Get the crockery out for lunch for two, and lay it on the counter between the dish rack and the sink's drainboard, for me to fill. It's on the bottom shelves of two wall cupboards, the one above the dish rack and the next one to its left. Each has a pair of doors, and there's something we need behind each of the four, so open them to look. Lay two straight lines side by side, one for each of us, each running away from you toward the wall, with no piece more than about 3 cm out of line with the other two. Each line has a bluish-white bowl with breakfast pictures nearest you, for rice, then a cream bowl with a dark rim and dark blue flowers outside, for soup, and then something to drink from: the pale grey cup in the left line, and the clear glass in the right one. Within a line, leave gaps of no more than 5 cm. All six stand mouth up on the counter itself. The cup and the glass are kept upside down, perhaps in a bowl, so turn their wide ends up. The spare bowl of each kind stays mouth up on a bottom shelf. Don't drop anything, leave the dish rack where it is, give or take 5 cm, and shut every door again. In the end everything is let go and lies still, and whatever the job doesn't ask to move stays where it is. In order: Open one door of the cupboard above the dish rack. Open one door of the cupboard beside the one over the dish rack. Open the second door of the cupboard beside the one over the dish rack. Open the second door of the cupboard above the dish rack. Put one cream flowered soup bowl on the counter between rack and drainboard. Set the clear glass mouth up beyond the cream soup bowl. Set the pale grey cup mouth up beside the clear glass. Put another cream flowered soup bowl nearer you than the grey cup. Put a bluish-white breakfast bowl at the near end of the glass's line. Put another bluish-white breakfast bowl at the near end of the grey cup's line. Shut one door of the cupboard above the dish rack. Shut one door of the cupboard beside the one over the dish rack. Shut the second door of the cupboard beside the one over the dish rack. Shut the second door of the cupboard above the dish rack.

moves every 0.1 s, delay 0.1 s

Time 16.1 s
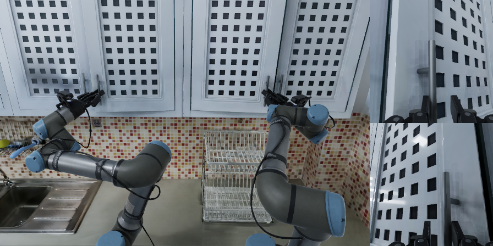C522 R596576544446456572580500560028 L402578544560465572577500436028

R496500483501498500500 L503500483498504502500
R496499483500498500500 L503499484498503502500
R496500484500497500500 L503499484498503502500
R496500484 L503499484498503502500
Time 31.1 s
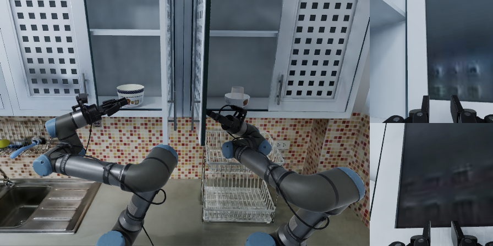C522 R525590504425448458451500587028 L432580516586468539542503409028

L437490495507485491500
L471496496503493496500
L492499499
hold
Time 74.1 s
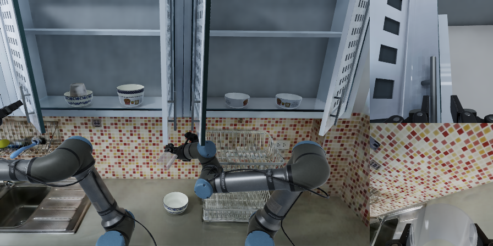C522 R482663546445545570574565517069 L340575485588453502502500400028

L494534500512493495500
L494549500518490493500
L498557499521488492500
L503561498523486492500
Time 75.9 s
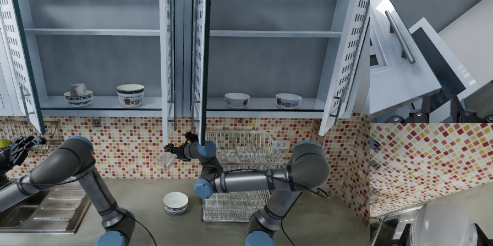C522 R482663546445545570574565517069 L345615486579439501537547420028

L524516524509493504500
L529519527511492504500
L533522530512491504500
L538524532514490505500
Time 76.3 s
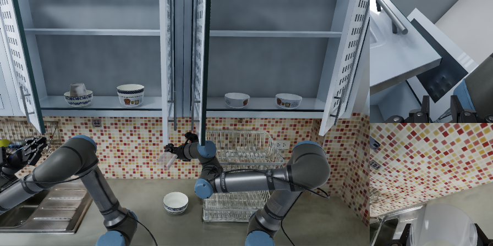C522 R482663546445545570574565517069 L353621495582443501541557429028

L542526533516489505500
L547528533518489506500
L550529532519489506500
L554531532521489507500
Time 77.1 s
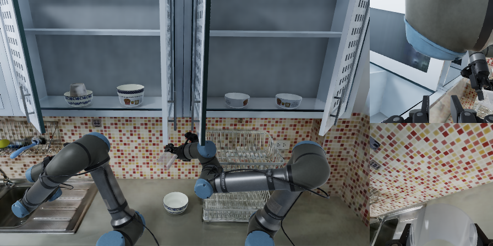C522 R482663546445545570574565517069 L389642519590457502542588477028

L564533519527490507500
L564533516527490507500
L564532513527491506500
L562531509528492506500
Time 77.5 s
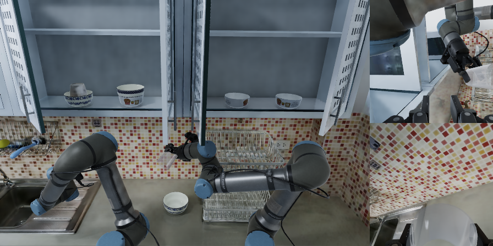C522 R482663546445545570574565517069 L412654527594467501533594513028

L561530506528492506500
L558528503528493506500
L556526500527494506500
L553524497526495505500
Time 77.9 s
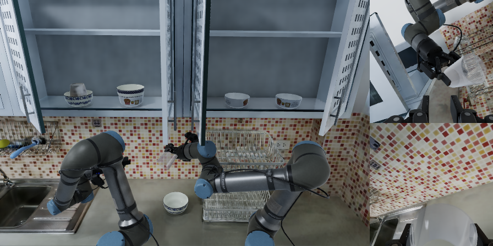C522 R482663546445545570574565517069 L434665530597475500522585548028

L549523495524495504500
L545521494523496503500
L540518493522496503500
L536516493520497503500
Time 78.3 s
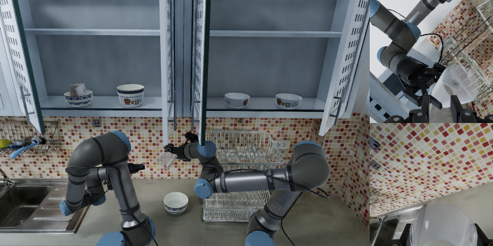C522 R482663546445545570574565517069 L451673529598482499513568572028

L531514493517497502500
L526512494514498502500
L521509494512499501500
L515506496509499501500
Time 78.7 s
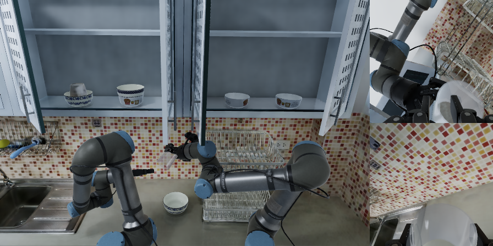C522 R482663546445545570574565517069 L462678527599486499508552585028

L509504497505500501500
L503502499
hold
hold
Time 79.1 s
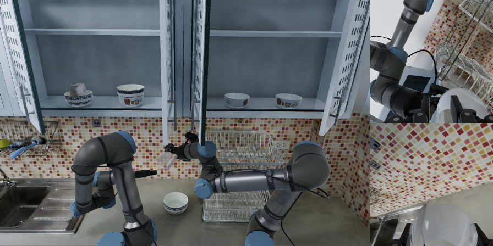C522 R482663546445545570574565517069 L465680526599487499507547588028

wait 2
L511490505
L532471512
L542463514
L528476508
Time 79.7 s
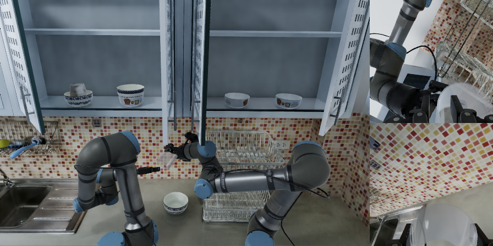C522 R482663546445545570574565517069 L472674529599487499507547588028

L508493503
hold
hold
hold
L500500500500500499472
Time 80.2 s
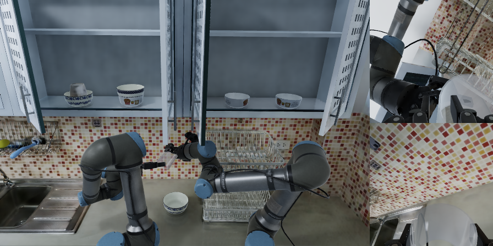C522 R482663546445545570574565517069 L476670531599487499507546588028

L500500500500500499472
L500500500500500500473
L500500500500500500484
L500500500500500500484
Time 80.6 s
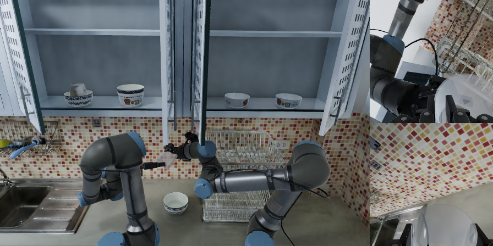C522 R482663546445545570574565517069 L476670531599487499507546588016

L500500500500499500485
R500501500500500500519
R500501500500500500519
R500500500500500500519
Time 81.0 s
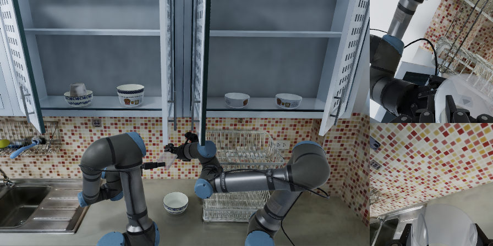C522 R482663546445545570574565517071 L476670531599487499507547588015

R500499500500500500514 L500500500500500500487
R504494500 L500500500500500500489
R507489500 L500500500500500500489
R510486500 L500500500500500500489
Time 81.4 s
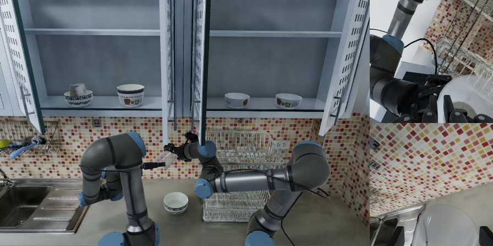C522 R482662546445545570575565516087 L476670531599487499507547588012

R510486500
R507491500
R507490500
R508490500
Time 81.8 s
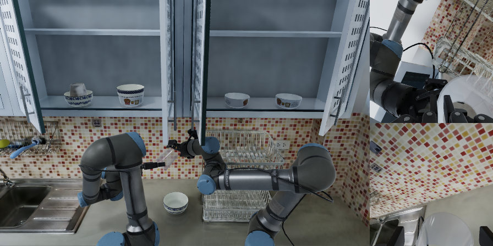C522 R486659546445545570575565516087 L476670531599487499507547588012

R511486500
R510487499
R506491499
R503496500
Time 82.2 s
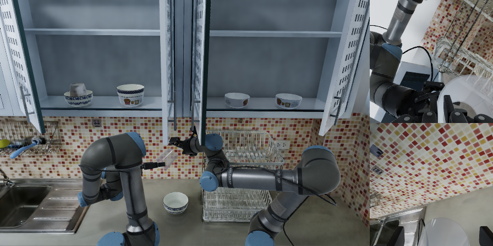C522 R489655546445545570575565516087 L476670531599487499507547588012

hold
hold
hold
hold
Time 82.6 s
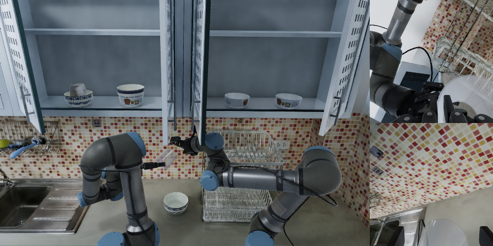C522 R489654546445545570575565516087 L476670531599487499507547588012

L498506514487497496490
L492526544459492488490
L487553566432488481490
L488559558436490482490
L494536528465495490490
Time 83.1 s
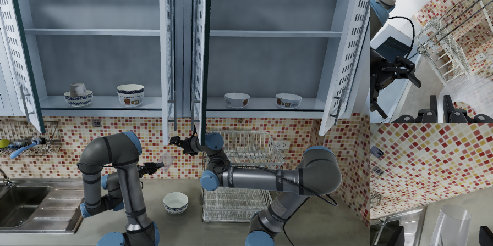C522 R489654546445545570574565517087 L473681546595475520511584553012

L498511507491499497490
hold
hold
hold
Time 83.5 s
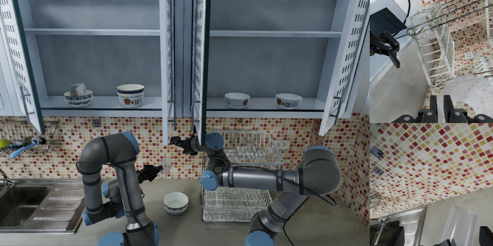C522 R489654546445545570574565517087 L471687550592473527516592537012

L500501504498500500490
L501506514492500501490
L503512530484500502490
L506519544475500503490
L508526555468499503490
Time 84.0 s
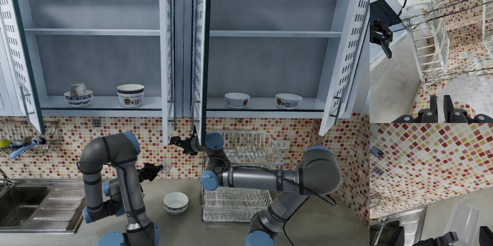C522 R489654546445545570574565517087 L472690557593478530515596525011

L511534562461498504490
L514539565457497505490
L518543564453497506490
L521546560451495507490
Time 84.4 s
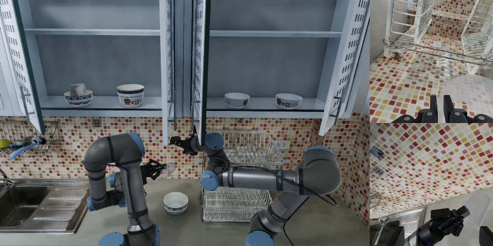C522 R489654546445545570574565517087 L475702580592498539512596476011

L523548553450493509490
L523549545451492511490
L522547534453491513490
L521541524456490514490
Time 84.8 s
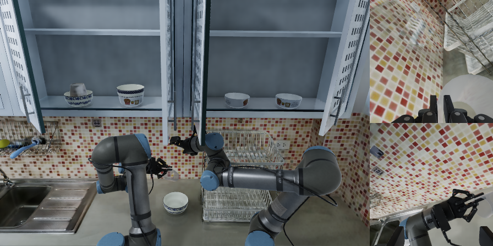C522 R489654546445545570574565517087 L482720599587532537509564424011

L518535514460488515490
L515528507466488515490
L511522501472490515490
L508515498478492513490
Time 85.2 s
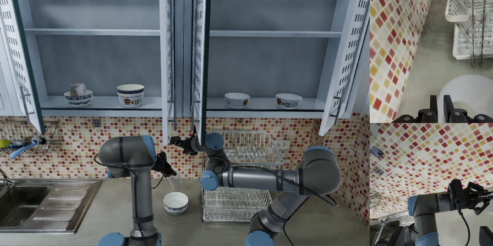C522 R489654546445545570574565517087 L488733604575562525515522404011

L505510497483493510490
L503505497490495506490
L501501499496498503490
hold
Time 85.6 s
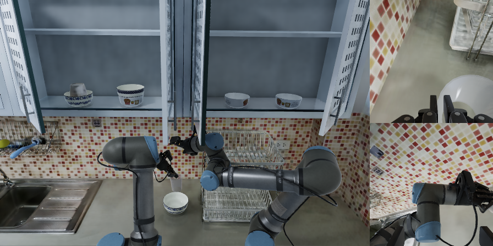C522 R489654546445545570574565517087 L490737603566573517521504402011

hold
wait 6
L500509500
L500524500
L500532499501500499490
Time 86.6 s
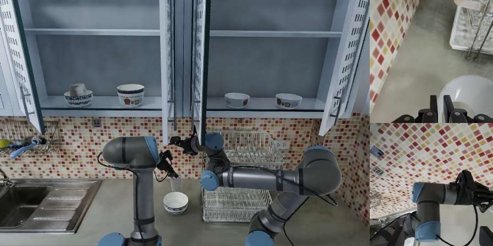C522 R489654546445545570574565517087 L490738604565574517521504402011

L500523498
L500509499
L500503499
L500503499
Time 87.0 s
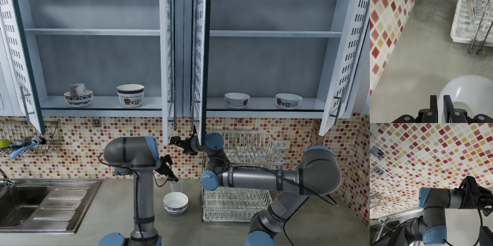C522 R489654546445545570574565517087 L490744603566573518521505402011

L500502499
L500502499
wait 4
L500500500500500500521
L500500500500500500521
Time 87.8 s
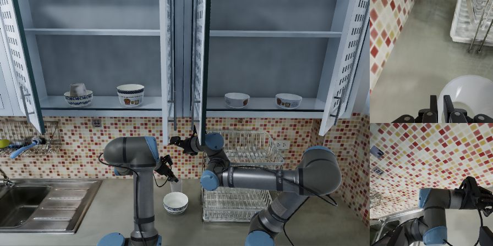C522 R489654546445545570574565517087 L490745603566573518521505402011

L498494500500500500521
L497489500500500500511
L496483499
L497481500
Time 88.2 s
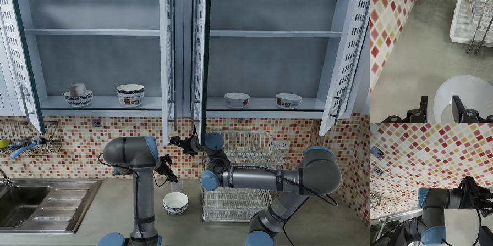C522 R489654546445545570574565517087 L489743603566573517521504402032

L498487500
L497487501
L497486500
L496481500
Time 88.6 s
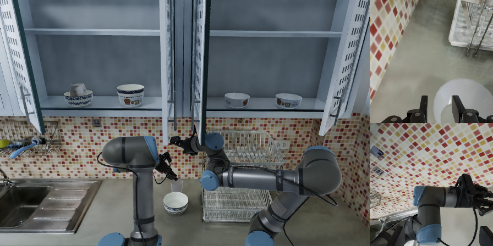C522 R489654546445545570574565517087 L488739602566573517521504402032

L497484500
L498489501
L499495501
L500497501
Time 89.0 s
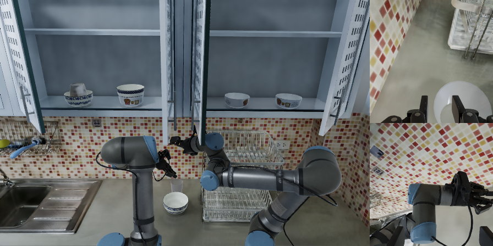C522 R489654546445545570574565517087 L487734602566573517521504402032

L500498501
L500498501
hold
L500498500500500500540
L500499500500500500540
L500499500500500500540
